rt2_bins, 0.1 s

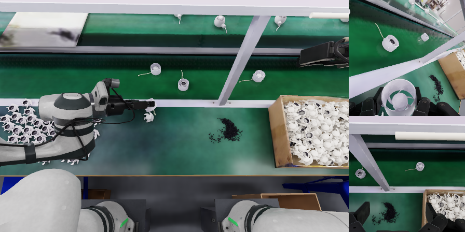R 353 -305 415, 52 -1 -86, -2 -100 -1, 89. L 428 114 90, 31 -84 -45, -46 -54 70, 53. Camera 76 27 720, 43 -2 -90, -1 -100 2

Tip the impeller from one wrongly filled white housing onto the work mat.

0 128 128 128 128 128 128 0 135 136 127 134 122 126 218
